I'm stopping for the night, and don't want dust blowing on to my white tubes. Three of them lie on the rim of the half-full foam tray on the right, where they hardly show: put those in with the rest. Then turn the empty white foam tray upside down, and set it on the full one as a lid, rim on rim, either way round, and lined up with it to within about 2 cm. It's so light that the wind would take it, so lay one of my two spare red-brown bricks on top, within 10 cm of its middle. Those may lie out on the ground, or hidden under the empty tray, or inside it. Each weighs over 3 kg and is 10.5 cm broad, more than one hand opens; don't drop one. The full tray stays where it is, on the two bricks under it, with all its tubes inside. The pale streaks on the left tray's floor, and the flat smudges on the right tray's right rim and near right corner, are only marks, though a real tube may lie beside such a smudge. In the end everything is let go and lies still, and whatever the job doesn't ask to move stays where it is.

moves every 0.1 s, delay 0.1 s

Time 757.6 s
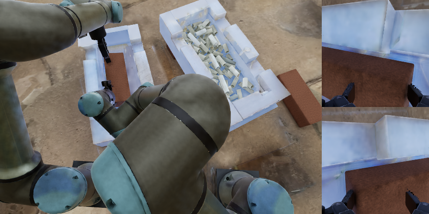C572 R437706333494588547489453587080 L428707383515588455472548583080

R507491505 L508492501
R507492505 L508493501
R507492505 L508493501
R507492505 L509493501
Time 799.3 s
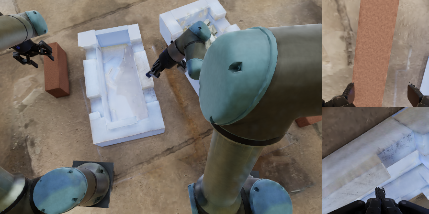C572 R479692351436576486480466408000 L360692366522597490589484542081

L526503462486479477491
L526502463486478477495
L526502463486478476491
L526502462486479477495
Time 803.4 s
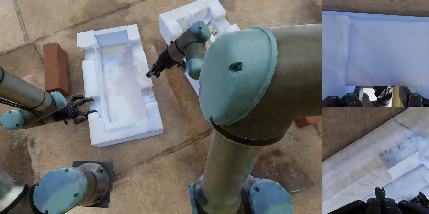C572 R479692351436576486480466408000 L416704320596509526474501596058

L479500496500500500529
L481500496500500500529
L484501496500500500529
L489501497500500500529
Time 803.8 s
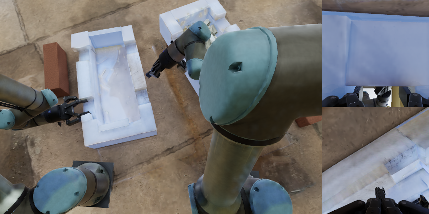C572 R479692351436576486480466408000 L410704319596509526474501596058

L492501498500500500529
L497500499500500500529
L498501500500500500529
L500501500500500500529
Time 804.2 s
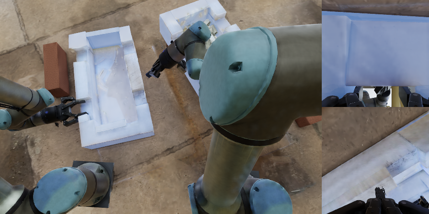C572 R479692351436576486480466408000 L407704318596509526474500596058

L500501500500500500529
R499510499 L500500500500500500529
R499521499 L500500500500500500529
R498535499501501500500 L500500500500500500529
R498541499 L500500500500500500529
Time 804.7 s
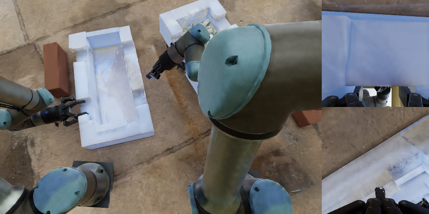C572 R478696351436576487479467408000 L407704318596509526474500597058

R497538498 L500500500500500500529
R497532498 L500500500500500500529
R495524498 L500500500500500500529
R494521498 L500500500500500500529
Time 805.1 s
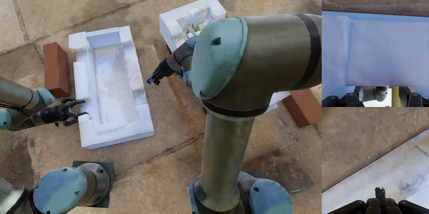C572 R478709350436576488479467408000 L407704318596509526474500597058

R493517498 L500500500500500500529
R493516498 L500500500500500500529
R493510499 L500500500500500500529
R494504499 L500500500500500500529
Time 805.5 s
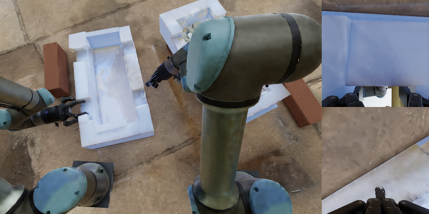C572 R475716350436576488479467408000 L407704318596509526474500597058

R495500499 L500500500500500500529
R495500499 L500500500500500500529
R496500499 L500500500500500500529
R497500499 L500500500500500500529
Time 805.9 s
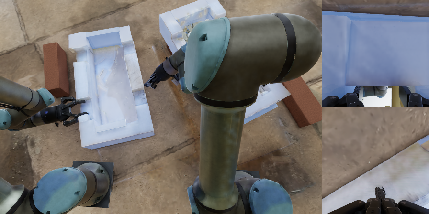C572 R474716349436576488479467408000 L407704318596509526474500597058

L500500500500500500529
L500500500500500500529
L500500500500500500529
L500500500500500500529
R498500500 L500500500500500500529
R498500500 L500500500500500500529
R498500500 L500500500500500500529
R497500500 L500500500500500500529
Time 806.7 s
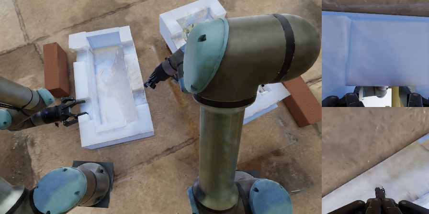C572 R473716349436576488479467408000 L407704318596509526474500596058

R498500500 L500500500500500500529
R498500499 L500500500500500500529
R498499499 L500500500500500500529
R498499499 L500500500500500500529
R498500499 L500500500500500500529
L501500500500500500529
L501500500500500500529
L501500500500500500529
L500500500500500500529
L500500500500500500529
R498495500 L499496501500500500529
R497491502 L498492502500500500529
R494481505 L495482506500500500529
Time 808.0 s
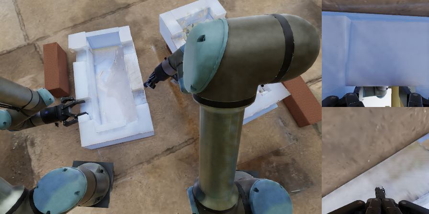C572 R473716350436576488479467408000 L407704318596509526474500596058

R492475508 L493474509500500500529
R490464512501500502500 L491462513500500501529
R489459514 L491455515500500502529
R489451518500500504500 L492445519499501503529
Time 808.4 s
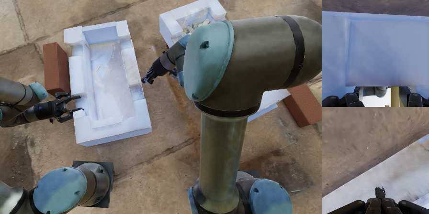C572 R470706353435575488479467408000 L405693321596509526474500596058

R491448520499501505500 L494439521499501504529
R494446521500501507500 L497434523499501505529
R497446522501502508500 L501433522499501506529
R501450522502502510500 L505437522502501508529
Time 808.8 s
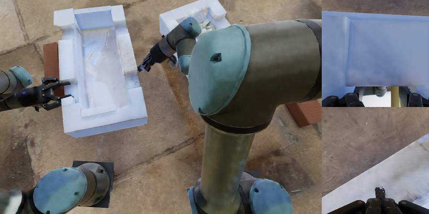C572 R467688359430571488480465409000 L403671329596515525474500597058

R503453522502503511500 L508441520506501509529
R506461521502503511500 L511455517516503512529
R508468521502503510500 L512466515523504513529
R510476522502503510500 L512481515531507514529
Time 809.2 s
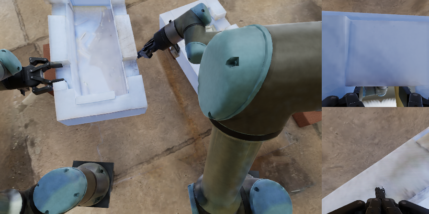C572 R468673367421561492482464409000 L406652336594524525478485596058

R510479523502503510500 L511486517535508514529
R512484526502503509500 L510494522539509515529
R514487527501503509500 L510497526540509515529
R516488531501502508500 L509501533542511515529
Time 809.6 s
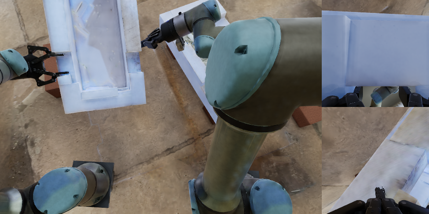C572 R473665376413550497483464408000 L410648344591530529496436577058

R517488532501502508500 L509502537542513514529
R518487535502502506500 L509501545544513514529
R520486535501502506500 L511499550544514514529
R523484537501501504500 L514496555545514513529
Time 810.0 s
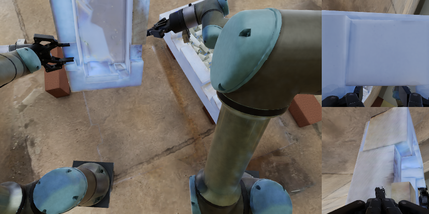C572 R478662387410543499484463408000 L413648357591530530517409538058

R526483538501500504500 L516493557544515513529
R530481538 L520489559545514512529
R532480537500500502500 L524485560545514512529
R536478535500499501500 L530480558544514511529
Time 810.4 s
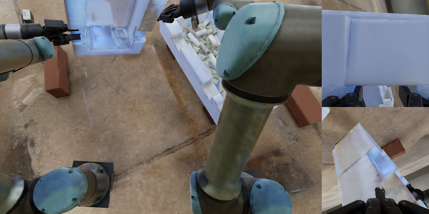C572 R489654402408539500485463408000 L420645381591527530536411471058

R539477533 L533477557543514511529
R544476530501498499500 L539474552542513510529
R546477527501497498500 L542473547541512510529
R550478522501497497500 L548473538539511508529
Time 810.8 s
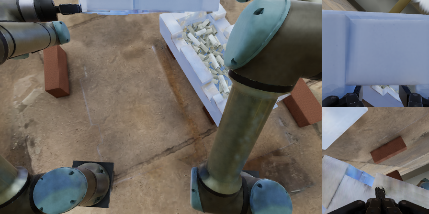C572 R504645413408539498487464408000 L434636400593523528537445425058

R552478519501497497500 L550474533538510508529
R556482514501497496500 L554480523534508506529
R558485512502496495500 L556484517531506505529
R559493506502496494500 L558498505522502501529
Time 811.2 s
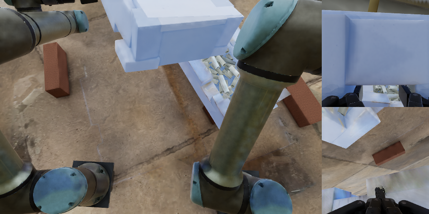C572 R524639419410543494489465407000 L453628410594519528531488406058

R559499503502496494500 L558509498514499498529
R559506499503496493500 L558523490506496494529
R558509498503496493500 L557529487504496493529
R556513495503496492500 L556534485503496492529
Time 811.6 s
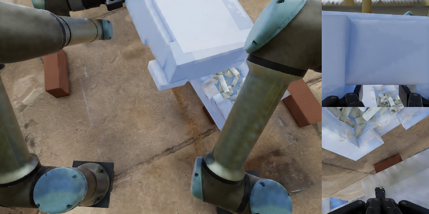C572 R542639419414550492491469405000 L471632408594511532532499405058

R554515494503496492500 L555536484502496493529
R553517491503496493500 L554538482502496493529
R551518490503496493500 L553538481502496493529
R549521488503496494500 L552539481502497494529
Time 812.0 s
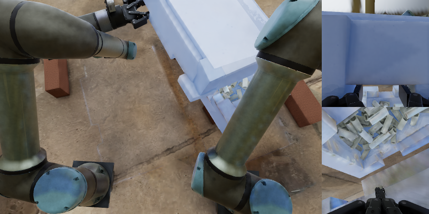C572 R562645417419558490493473404000 L491645402593501537537500407058

R548523487503497494500 L551540481502497494529
R544526485502497496500 L547539481501498496529
R541526485501498497500 L544537481501498496529
R534525485 L537531484501499498529
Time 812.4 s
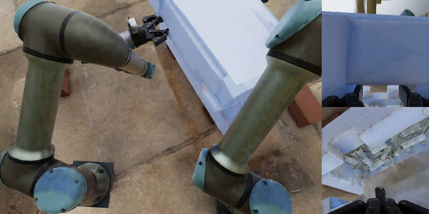C572 R581654412424564489496477403000 L511660394591493540540500409058

R530524486500499499500 L533529485501499498529
R522520489 L524521489500500499529
R518516491 L520517491500500499529
R511511493 L512510495500500500529
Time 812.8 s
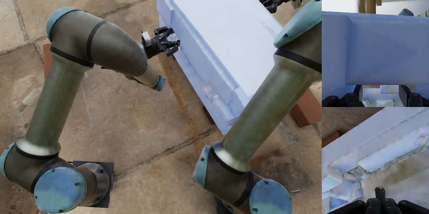C572 R590662408425565488496478403000 L520669389591491541541500409058

R507507495 L509507496500500500529
R502504497 L504503499500500500529
R501502498 L503502500499500500529
R500501499 L502501500500500500529
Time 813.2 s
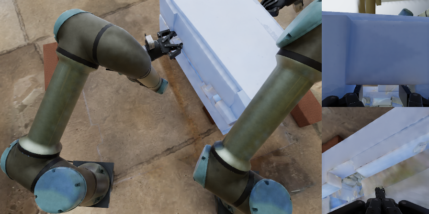C572 R593663407425565488496478403000 L522671388591491541541500409058

L501500500500500500529
L501499500500500500529
L501500500500500500529
L501500500500500500529
L501499500500500500529
R499503499 L501503500500500500529
R499507498 L501506499500500500529
R500511498 L502510499500500500529
R501513497 L502512499500500500529
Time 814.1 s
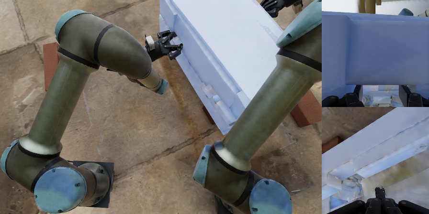C572 R593665406425565488496478403000 L522673388591491541541500409058

R501512498 L503511499500500500529
R501511498 L502510499500500500529
R501508498 L502507499500500500529
R501506498 L502506499500500500529
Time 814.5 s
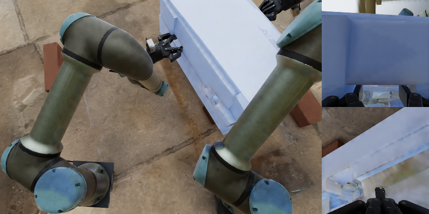C572 R593669406425565488496478403000 L523676388591491541541500409058

R501503499 L502503500500500500529
R501503499 L501502500500500500529
R503501500 L501501500500500500529
R504501501 L501501500500500500529
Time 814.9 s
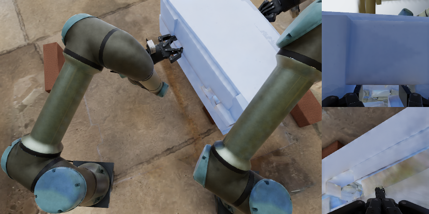C572 R593670406425565488496478403000 L523677388591491541541500409058

R509499504 L501500500500500500486
R513497506 L500500500500500500486
R517491507 L500500500500500500486
R518487507
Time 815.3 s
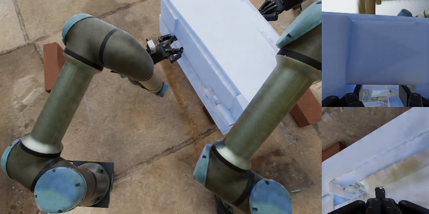C572 R596669408425565488496477403000 L523677388591491541541500409056

R513490505 L500500500500500500491
R506496502
hold
R500500500
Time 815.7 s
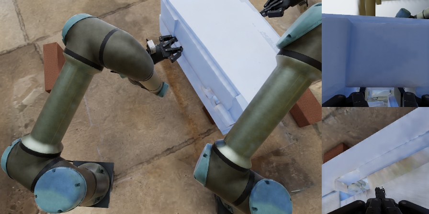C572 R600666409425565488496477403000 L523677388591491541541500409045

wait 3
R501492500 L489499495
R501485500 L477499490
R502474501500500500514 L467495485
R502467501500500500506 L466490485499499501500
R504458502501500500511 L469472486496494508509
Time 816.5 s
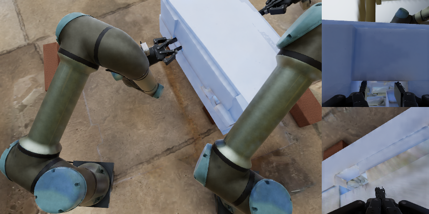C572 R600661409425565487496477403006 L515677384591492541542500409045

R504453501 L472456489492490515509
R503450498501500500511 L462452493487486519517
R501448495500500500506 L451461496483484518509
R500449488500500500508 L434484501479483515513
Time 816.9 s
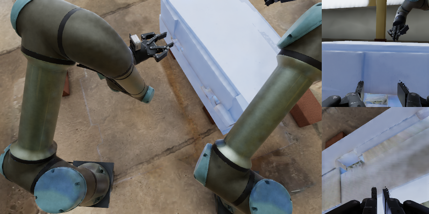C572 R601642409425564487497477403017 L500663380582518554556496417062

R498449483 L426500504477482512505
R495453474 L419513507476482509510
R493455470 L420513506477482509505
R492459464 L420514507477483509509
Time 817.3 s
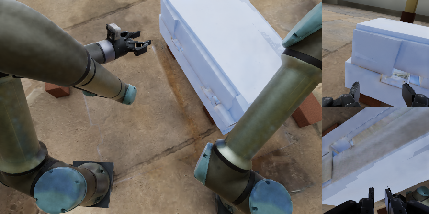C572 R599625401425565487497477403019 L472665382564546561574483435073

R491462462 L420514505477484509505
R490470456 L419515504478484509509
R489475453 L420514503480484508505
R490484449 L420515501481485508509
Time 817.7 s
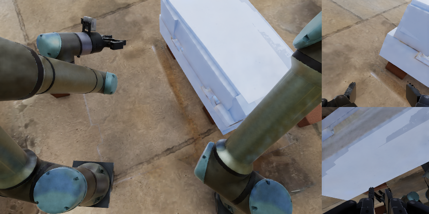C572 R596614385425564487497477403019 L443671384545569556588477457082

R490489448 L421515499481486508500
R491496447 L421517497481486508505
R490499448 L421517497481485508500
R491504448500501499500 L420518496481485508500
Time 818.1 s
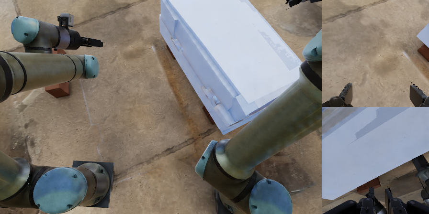C572 R592612369425564487497477403019 L418677383530584545595478477086

R491506448 L421517495480486508500
R492509448 L421519493481486507500
R492510449 L422520492481486507500
R492511453 L422520491482486507500
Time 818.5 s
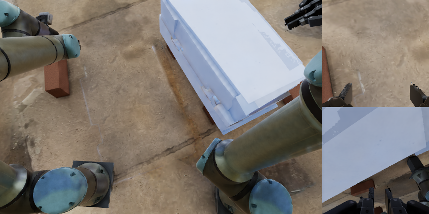C572 R588615347425565488496477403019 L385684381513596525599486502086

R493511458 L424520491482487507500
R495509466 L432518491485489506500
R496508471 L442516493487491505500
R497506479 L459511494491493504500
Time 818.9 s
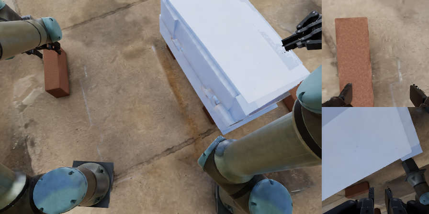C572 R586619334425565488496477403019 L360691378503600506598496518086

R498505484 L470508496493495503500
R499502492 L486504497497497501500
R500500496 L493502499
hold
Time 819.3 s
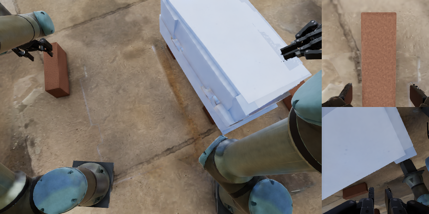C572 R585620330425565488496477403019 L353693377500600500597500522086

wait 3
L500512499
L500523499
L501533498
L501533498500499500500
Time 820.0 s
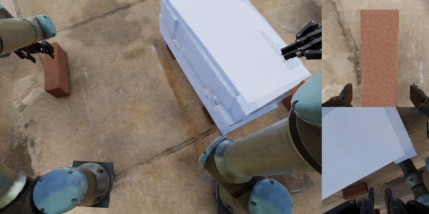C572 R586620330425565488495477403019 L352699377500600500597500523086

L501532498
L500529500
L500527500
L500527500
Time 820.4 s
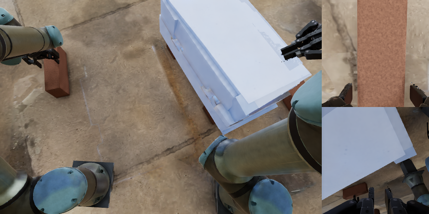C572 R586620330425565488495477403019 L353709376500600500597500524086

L501525500
L501524499
L501514499500500500460
L500506500500500500460
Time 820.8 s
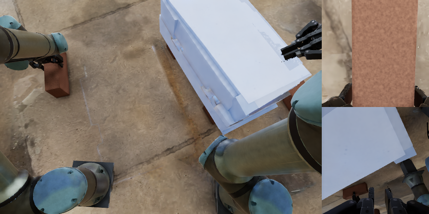C572 R586620330425565488495477403019 L353719376500600500597500524086

L500500500500500500460
L500500500500500500460
L500500500500500500460
L500499501500500500460
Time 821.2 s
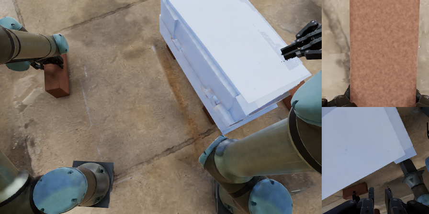C572 R586620330425565488495477403019 L353719376500600500597500524077

hold
L499498501
L499498502
L499497502
L499498502
L499498502
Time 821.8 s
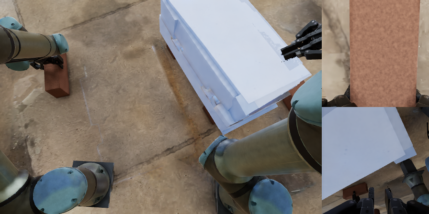C572 R586620330425565488495477403019 L353719376501600500597500524077

L499498502
L499498502
L499498502
L499498502
L499498502
L499498502
L500497503
L499496503
L499496504
L499495504
L501494504
